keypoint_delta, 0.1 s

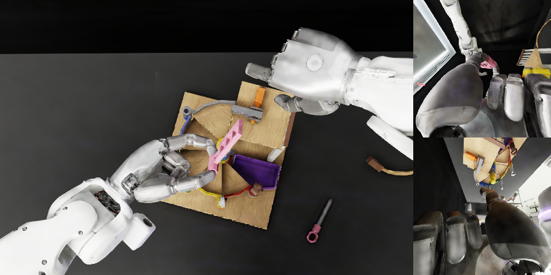R 98 668 219, -23 95 20, 68 31 -67, 39, tips -52 -70 198, -48 -118 197, -26 -77 96, -8 -80 90, 10 -86 79. L 7 714 101, 99 -12 -9, 14 54 83, 27, tips -47 78 193, -46 114 194, -25 79 99, -6 81 93, 14 87 84. Camera 1030, 0 98 20, 100 0 0

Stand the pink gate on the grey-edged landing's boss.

R462483438486496498512501520t500500500i500500500r500500500l500500500 L500500500496486477504515523t500500500m500500500
